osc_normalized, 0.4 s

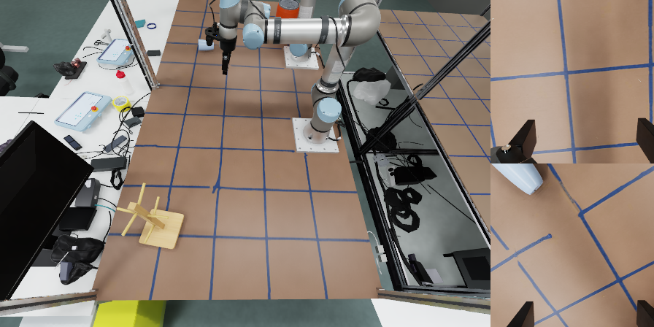R 512 -460 331, -10 9 -99, -52 -85 -3, 88. L 532 211 317, 9 -1 -100, -7 -100 0, 89. Camera 464 1126 1010, -4 -48 -88, -100 -1 5

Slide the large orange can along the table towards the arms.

[-0.329, -0.581, -0.092, 0.131, 0.111, -0.403, -0.99, 0.000, 0.000, 0.000, 0.000, 0.000, 0.000, -1.00]
